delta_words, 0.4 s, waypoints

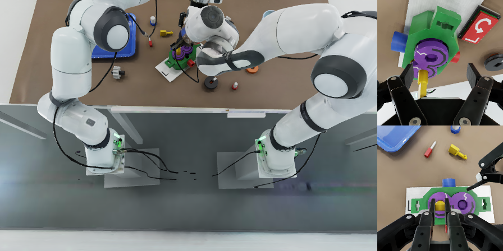R -34 859 655, -33 87 37, 75 1 66, 17. L 23 888 703, -20 86 -47, 91 -2 -42, 76. Camera 1001, 1 95 31, 100 -1 0

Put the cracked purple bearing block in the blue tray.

R left 1 up 1 away 1 tipaway 1 close 17 L left 12 up 4 away 7 tipaway 1 cw 1 tipleft 1 close 1
